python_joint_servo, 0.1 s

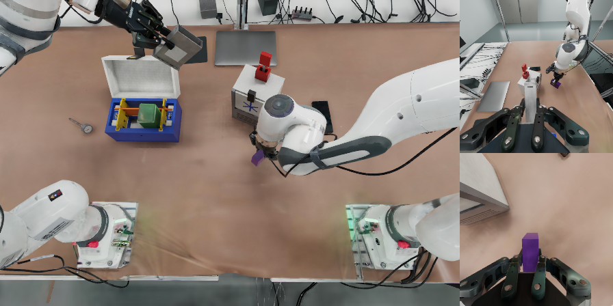R joints 25 16 33 -133 -16 146 115, 261 -75 89, -3 2 -100, -70 -71 1, 31. L joints 40 -21 -49 -118 -62 102 98, 464 205 450, -1 -71 -71, -100 1 0, 25. Camera -16 32 933, 31 2 -95, 0 -100 -2
right.servo_j([0.439, 0.285, 0.568, -2.319, -0.274, 2.550, 2.001])
right.gripper.move(0.031)
left.servo_j([0.699, -0.359, -0.857, -2.064, -1.082, 1.786, 1.716])
left.gripper.move(0.025)

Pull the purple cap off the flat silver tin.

right.servo_j([0.485, 0.319, 0.505, -2.341, -0.372, 2.593, 2.085])
right.gripper.move(0.000)
left.gripper.move(0.000)
